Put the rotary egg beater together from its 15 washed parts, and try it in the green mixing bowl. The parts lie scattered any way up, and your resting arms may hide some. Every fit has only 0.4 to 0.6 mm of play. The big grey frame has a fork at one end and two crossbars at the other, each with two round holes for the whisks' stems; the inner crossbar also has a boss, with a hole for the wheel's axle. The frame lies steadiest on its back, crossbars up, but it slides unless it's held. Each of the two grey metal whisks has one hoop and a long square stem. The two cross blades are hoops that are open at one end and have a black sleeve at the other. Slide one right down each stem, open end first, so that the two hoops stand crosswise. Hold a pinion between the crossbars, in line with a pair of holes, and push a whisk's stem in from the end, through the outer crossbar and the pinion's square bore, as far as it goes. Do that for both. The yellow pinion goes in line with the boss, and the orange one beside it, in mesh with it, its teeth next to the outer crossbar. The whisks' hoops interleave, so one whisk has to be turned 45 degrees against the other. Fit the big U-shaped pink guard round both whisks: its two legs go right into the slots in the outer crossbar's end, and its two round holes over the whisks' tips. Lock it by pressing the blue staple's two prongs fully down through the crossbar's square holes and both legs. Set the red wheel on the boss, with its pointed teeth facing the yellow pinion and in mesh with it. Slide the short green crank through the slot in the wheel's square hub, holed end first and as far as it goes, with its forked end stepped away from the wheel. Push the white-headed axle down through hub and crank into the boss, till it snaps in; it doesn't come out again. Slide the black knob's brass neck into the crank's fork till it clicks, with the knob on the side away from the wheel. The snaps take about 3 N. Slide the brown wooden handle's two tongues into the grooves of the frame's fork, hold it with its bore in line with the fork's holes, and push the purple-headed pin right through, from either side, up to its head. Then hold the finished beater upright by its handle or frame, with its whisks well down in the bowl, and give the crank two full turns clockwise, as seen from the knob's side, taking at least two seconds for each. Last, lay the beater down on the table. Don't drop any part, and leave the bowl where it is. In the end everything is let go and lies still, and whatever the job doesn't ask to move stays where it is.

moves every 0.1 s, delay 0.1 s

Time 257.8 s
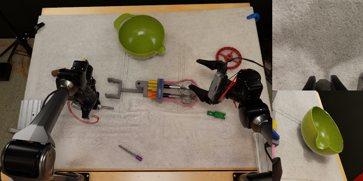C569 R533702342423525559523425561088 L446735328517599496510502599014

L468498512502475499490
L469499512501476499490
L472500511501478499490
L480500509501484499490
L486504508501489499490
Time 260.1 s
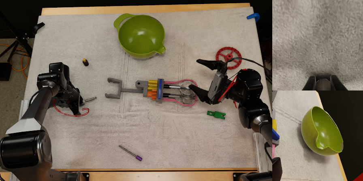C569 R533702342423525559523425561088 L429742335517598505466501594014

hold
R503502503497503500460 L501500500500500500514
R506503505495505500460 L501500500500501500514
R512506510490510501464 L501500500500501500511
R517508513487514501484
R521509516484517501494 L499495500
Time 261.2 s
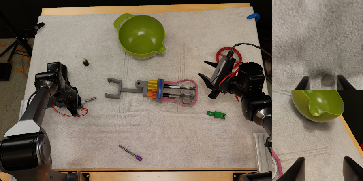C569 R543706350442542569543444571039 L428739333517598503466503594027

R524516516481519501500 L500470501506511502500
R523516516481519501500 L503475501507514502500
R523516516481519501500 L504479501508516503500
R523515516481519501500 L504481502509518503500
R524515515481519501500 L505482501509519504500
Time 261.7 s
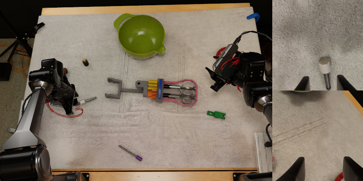C569 R551711356458559569561462569039 L428730333517598508480496598027

R524515515481519501500 L506484499509519504500
R524516514481520501500 L506484498509519504500
R523516514481520501500 L506484499509519504500
R523515513481519501500 L505484500509519505500
R523515513481519501500 L506484501510519505500
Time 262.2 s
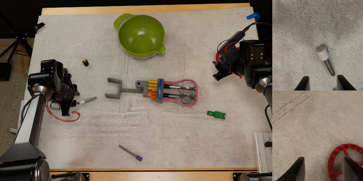C569 R560716362474575561578479559039 L431725332516598514505486599027

R524515513481519501500 L505484501510519505500
R524515513481519500500 L505484501510518505500
R523515512481519500500 L505485501509518505500
R521513510483517500500 L505485500509517505500
R517511507487513500500 L504488501507513505500
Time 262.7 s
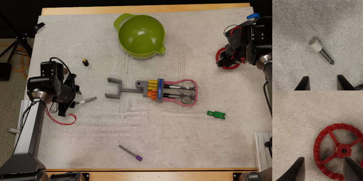C569 R568720368486588546591493541039 L433721332515597520528477593027

R515510505489511500500 L503489501507511504500
R513509505490510500500 L503490501506509503500
R512508504491509500500 L502490501506508503500
R511507504492508500500 L502490502505507503500
R509506503493507500500 L502491502505506503500
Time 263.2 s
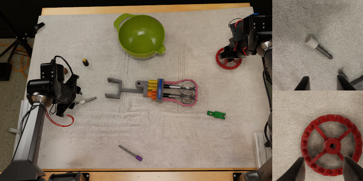C569 R573723371491593535596498529039 L434719331515596523540473587027

R509506503493507500500 L502491502505506503500
R509506503493507500500 L502491502505506503500
R509506502494506499500 L502492501504505503500
R507505500496504499500 L501493501503504502500
R505504499497502499500 L501493502503503502500
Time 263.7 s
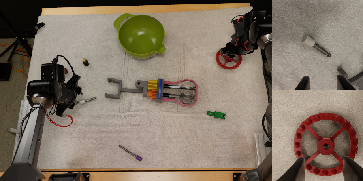C569 R575724372493596528598501522039 L434718331515596525546471584027

R504503499 L501494502503502501500
R503503500 L500494502503501501500
R503503499 L500495501
R503502499 L500496501
R502501499 L500498501
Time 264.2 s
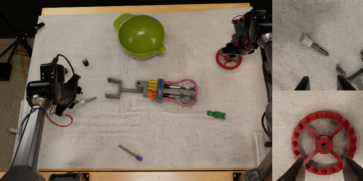C569 R576725372494596527598501521039 L435716331515595527547469583027

hold
hold
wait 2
R499510504
R499519506
R499524507
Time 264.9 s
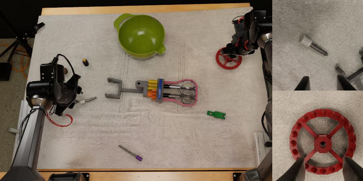C569 R576726372494596526598501520039 L435716331515595527548469582027

R499518505
R498516503
R498514503
R498515503
R498514502
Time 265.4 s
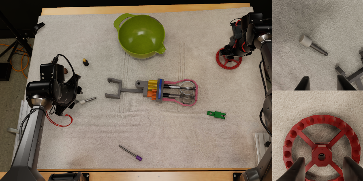C569 R576733374494596526598501520039 L435716331515595527548469582027

R497513501
R497513501
R497513501
R498512501
R498509500
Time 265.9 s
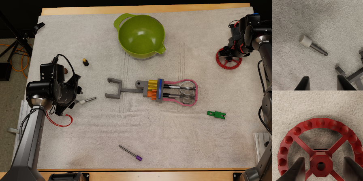C569 R576737376494596526598501520039 L435716331515595527548469582027

R498506499
R498504498
R498503498
R498502499
hold
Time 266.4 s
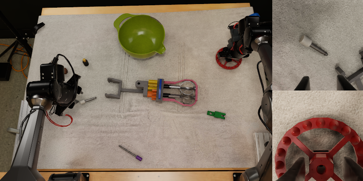C569 R576738375494596526598501520039 L435716331515595527548469582027

hold
hold
hold
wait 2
R500500500501501500462
R500500500501500500462
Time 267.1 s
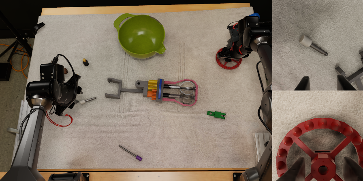C569 R576739375494596526598501520032 L435716331515595527548469582027

R500499500500500500476
R500500499500500500478
R500500500500500500478
R500500499500500500478
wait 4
R500493500 L504500501500500499523
R500486500 L507499502500500497523
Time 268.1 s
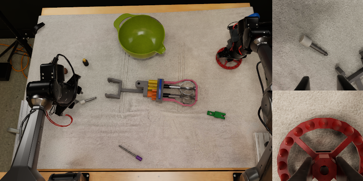C569 R576739375494596527598500520024 L435716331515595527548469582032

R496474497502498501490 L514499504500501494512
R491461496505496503490 L520498506500501491500
R481458492511491506490 L528497508500501487500
R472462485514487509490 L533497509499501484500
R476478488510489507490 L525500507498501488500
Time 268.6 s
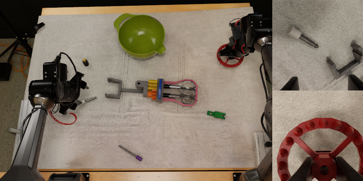C569 R573728372491594532597501523024 L440715333523593528545464582049

R474481488511487508490 L525499506497501487500
R471480487514486509490 L528499506497501486500
R466477482517483511490 L534497506497502484500
R463475482519482512490 L537496506496502483500
R463475482519482512490 L537495504495502483500
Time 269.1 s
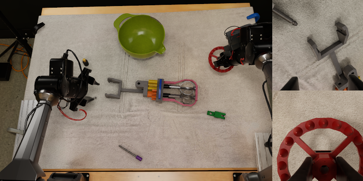C569 R563722365475587543591506540024 L451713335539589526539459582049

R463476482519482512490 L536494504495502483500
R463477481519482512490 L535494502494503483500
R463477481519482512490 L535494501494503483500
R463478480519482511490 L535493500493504484500
R463478480520482511490 L535493499493504484500
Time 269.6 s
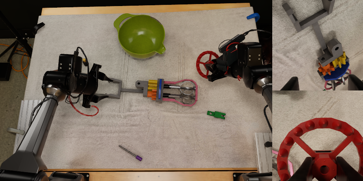C569 R549715356453570554580507560024 L463710336557580520532456584049

R463479479520482511490 L534492498492504484500
R463479479520481512490 L533492497492504484500
R464480479519481512490 L533491496491504484500
R464481478519482512490 L532491495491504485500
R464482477519482512490 L531490494491505485500
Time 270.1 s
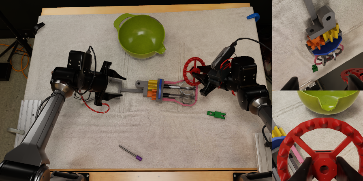C569 R535710347432549555564501577024 L476707335572569510528458586049

R464483476519482512490 L530490494490505486500
R465483476519482512490 L529490493490506486500
R465484476519482512490 L529489492489506486500
R466488476518482512490 L525491492490506487500
R469491477516484511490 L521492493491505489500
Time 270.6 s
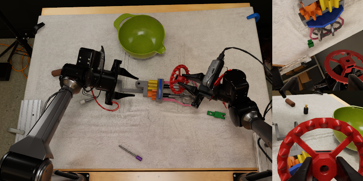C569 R521706338415524547546487588024 L486702333583556499526464589049

R476493482512487508490 L515495495494503492500
R480495485510489507490 L511497496495502495500
R483497488509490506490 L508498497496502496500
R485498488508491505490 L506499497496502497500
R487498489507492505490 L506499498496502497500
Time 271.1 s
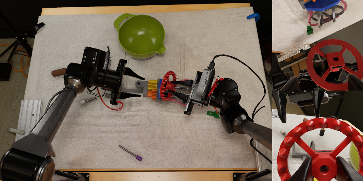C569 R512704332407509537534476591024 L490700331586550494526466591049

R489499491505493504490 L505500498496502497500
R492499493503495503490 L505500497497502497500
R493500493503495502490 L504501497497502498500
R493501493503495502490 L503501498497501498500
R492502493503495502490 L503501498497501498500
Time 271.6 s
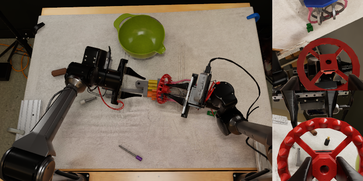C569 R509704329405503532530472591024 L491700331587549493526467591049

R492502493503495502490 L503501498497501498500
R494501494502496502490 L502501498
R497501496501497501490 L501501499
R498501497
R498501498
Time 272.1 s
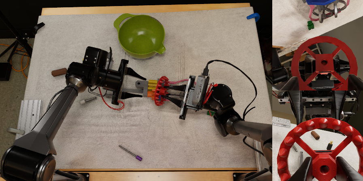C569 R507704328404500529528469591024 L492700331588547491526468591049

R498501498
R499501498
hold
hold
hold
hold
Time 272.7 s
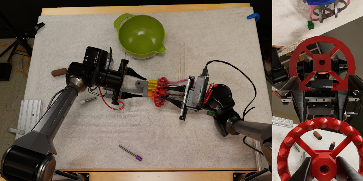C569 R506705327404500528526469592024 L492700331588547491526468591049

hold
L509505499
L517509499500501499500
L515509499
L514512498
L513512498
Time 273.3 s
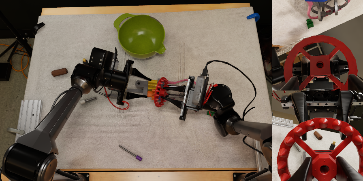C569 R506705327404500527526469592024 L496701331588546490527468591049

L514512498
L509510500
L507509500
L506508500
L507509499
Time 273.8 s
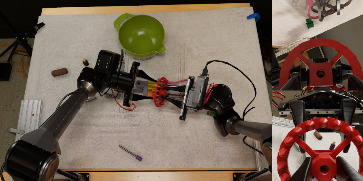C569 R506705327404500527526469592024 L501703330589545489527468591049

L507509500
L507509500
L507509500
L504508499
L501507500
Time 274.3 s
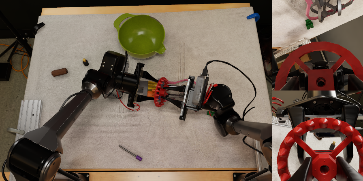C569 R506704327404500527526469592024 L504705330588545489527468591049

L499506500
L499505500
L499505500
L499505500
L499504500
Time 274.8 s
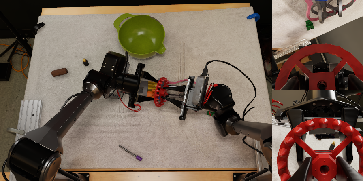C569 R506704327404500527526469592024 L505706330588546490527468591049

L499502500
hold
hold
hold
hold
L500500500500500500460
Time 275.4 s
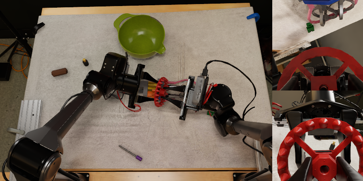C569 R506704327404500527526469592024 L504707330588547490527469591049

L500500500500500500460
L500500500500500500465
L500500500500500500475
L500500500500500500475
L500500500500500500475
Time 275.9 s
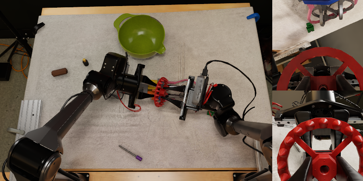C569 R506704327404500527526469592024 L504707330588547490527468591026

hold
hold
hold
hold
R500500500500500500514
R500500500500500500512
R500500500500500500510
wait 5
R508501498
R516501496
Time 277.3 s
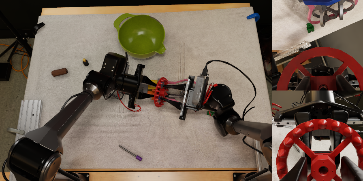C569 R506704327404500527526469592035 L504707330588547490527469591026

R520501494
R515501494
R512501494
R511501494
R512501494
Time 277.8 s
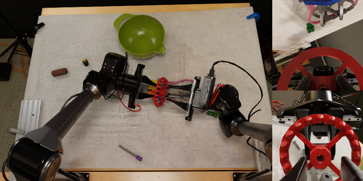C569 R511704326404500527526469591035 L504707330588547490527469591026

R512501494
R511501494
R511500494
R510500494
R507501495
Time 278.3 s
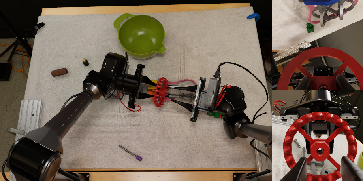C569 R515704325404499527526469591035 L504707330588547490527469591026

R505501496
R503501497
R502501497
R502501497
R502501497
R502501497
